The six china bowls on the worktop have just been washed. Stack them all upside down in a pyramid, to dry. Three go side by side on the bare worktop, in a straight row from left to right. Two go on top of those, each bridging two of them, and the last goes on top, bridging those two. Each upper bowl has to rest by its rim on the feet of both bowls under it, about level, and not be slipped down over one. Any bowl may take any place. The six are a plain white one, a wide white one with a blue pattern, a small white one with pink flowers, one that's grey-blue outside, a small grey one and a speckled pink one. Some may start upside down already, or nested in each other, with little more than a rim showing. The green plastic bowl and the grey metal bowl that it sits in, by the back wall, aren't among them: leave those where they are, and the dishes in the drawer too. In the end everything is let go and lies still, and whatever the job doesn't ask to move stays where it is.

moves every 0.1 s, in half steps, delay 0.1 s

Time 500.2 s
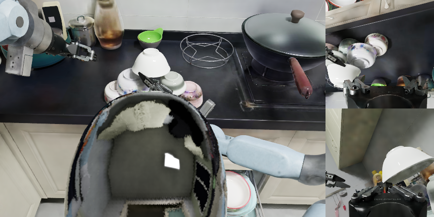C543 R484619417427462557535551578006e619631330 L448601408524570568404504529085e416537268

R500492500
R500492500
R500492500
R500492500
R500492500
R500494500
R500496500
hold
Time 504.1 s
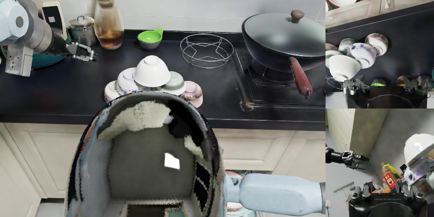C543 R488632386428461557533552578052e627632319 L448601408524570568404505529085e416537268

R502508502
R500506502
R500506502
R500506502
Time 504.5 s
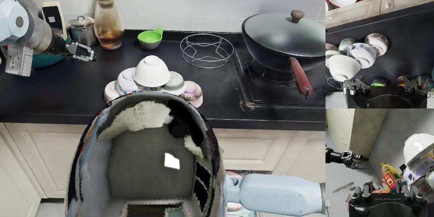C543 R488632386428461557533553578052e627633318 L448601408524570568404505529085e416537268

R500506502
R500506502
R500504502
hold
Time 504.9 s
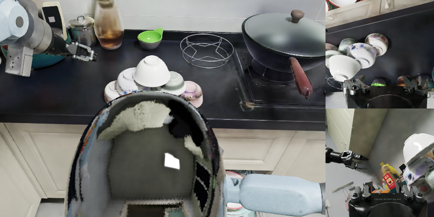C543 R489633386428461557534553578052e627633318 L448601408524570568404505529085e416537268

hold
hold
hold
hold
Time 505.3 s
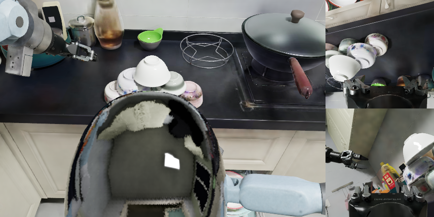C543 R488633386428461557534553578052e627633318 L448601408524570568404505529085e416537268

hold
hold
hold
hold
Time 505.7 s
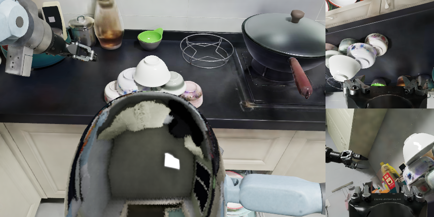C543 R488633386428461557534553578052e627633318 L448601408524570568404505529085e416537268

done
